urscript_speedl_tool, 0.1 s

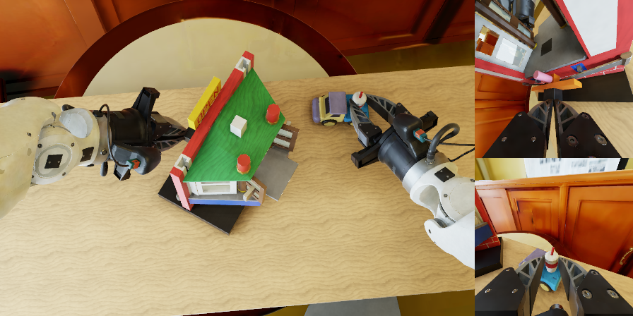R 202 942 376, -47 33 82, 87 2 50, 22. L -89 917 322, 68 69 26, -38 63 -68, 0. Camera 1064, 0 96 29, 100 0 0

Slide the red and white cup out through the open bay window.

speedl(in_tool([-0.011, 0.005, 0.007, 0.00, 0.00, 0.00]), a=5) # right
rq_move(255) # right
speedl(in_tool([0.000, 0.000, 0.000, 0.00, 0.00, 0.00]), a=5) # left
rq_move(255) # left
